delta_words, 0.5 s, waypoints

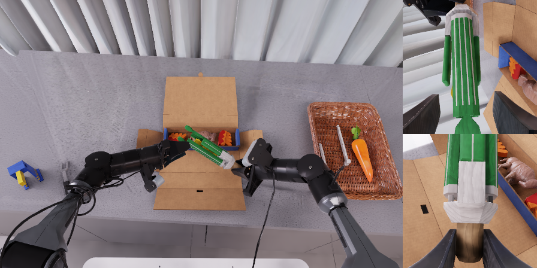R 103 737 306, -69 65 30, 45 7 89, 22. L -46 693 341, 89 26 37, -32 95 8, 46. Camera 854, 0 87 49, 100 0 0

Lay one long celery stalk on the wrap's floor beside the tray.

R right 0 close 22 L right 16 away 8 cw 1 tipright 1 open 1
